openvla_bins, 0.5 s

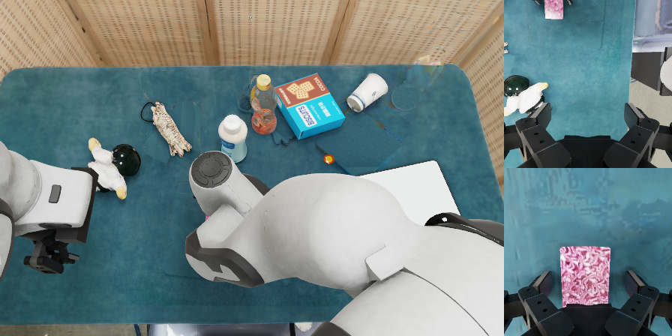R -68 121 873, -1 36 93, -2 93 -36, 85. L -283 98 560, -2 38 93, -2 93 -38, 85. Camera 867, 2 -36 -93

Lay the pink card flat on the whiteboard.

128 127 125 128 128 128 209 128 128 128 128 128 128 255
